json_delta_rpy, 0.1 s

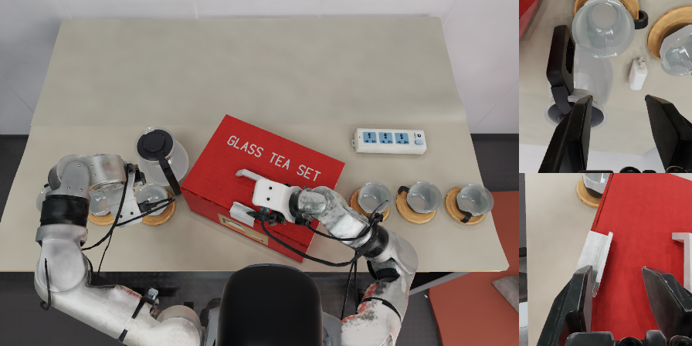R 268 40 154, 21 76 -61, 98 -13 18, 36. L 294 298 166, 32 11 -94, -33 94 0, 40. Camera -6 5 876, 43 4 -90, 6 -100 -1

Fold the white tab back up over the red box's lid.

{"right": {"position": {"x": -0.4, "y": -0.2, "z": 0.7}, "grip": 0.41}, "left": {"grip": 0.49}}
